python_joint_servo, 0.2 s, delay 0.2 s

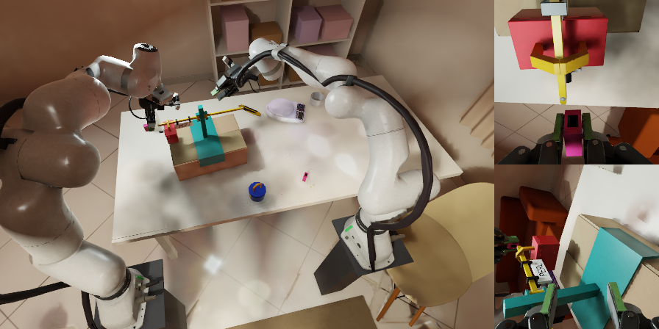R joints 4 53 30 -64 41 119 -22, 682 -2 271, -15 85 -50, 35 -43 -83, 50. L joints -33 9 10 -107 11 109 60, 539 296 283, -2 24 -97, -100 -8 0, 17. Camera -306 84 1084, 57 -13 -81, -23 -97 0
right.servo_j([0.068, 0.918, 0.530, -1.117, 0.719, 2.085, -0.383])
right.gripper.move(0.050)
left.servo_j([-0.581, 0.156, 0.174, -1.867, 0.197, 1.903, 1.040])
left.gripper.move(0.017)

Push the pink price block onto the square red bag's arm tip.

left.servo_j([-0.589, 0.197, 0.175, -1.835, 0.211, 1.898, 1.024])
left.gripper.move(0.000)
